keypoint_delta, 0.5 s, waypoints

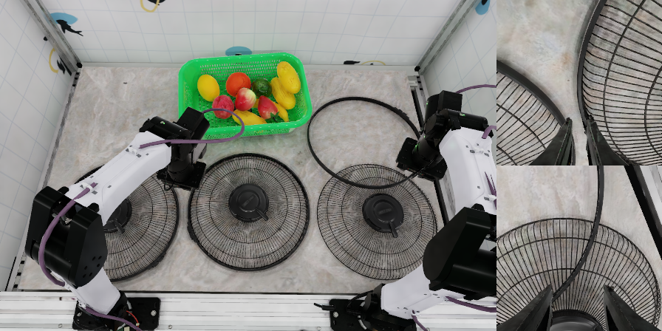R 414 741 331, 17 98 9, 86 -11 -50, 36. L -152 777 304, 0 100 -1, 97 0 -25, 11. Camera 857, 0 91 42, 100 0 0

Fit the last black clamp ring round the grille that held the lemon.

R526507522521497512504497478 L500500500504500499496500501
